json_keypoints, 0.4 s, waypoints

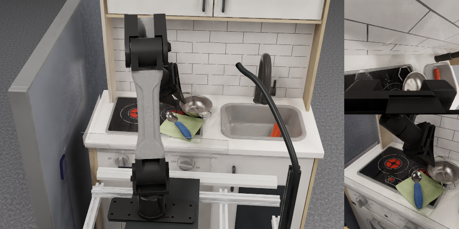R 428 -37 99, 52 -49 -70, -15 -86 49, 28. Camera -828 -105 914, 82 6 -56, 7 -100 0
{"arm": {"points": [365.7, 21.8, 183.8, 431.2, -16.1, 87.7, 424.1, -57.2, 110.9]}}

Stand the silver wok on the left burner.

{"arm": {"points": [368.3, 17.3, 181.3, 435.3, -17.2, 84.8, 428.5, -59.9, 107.8]}}
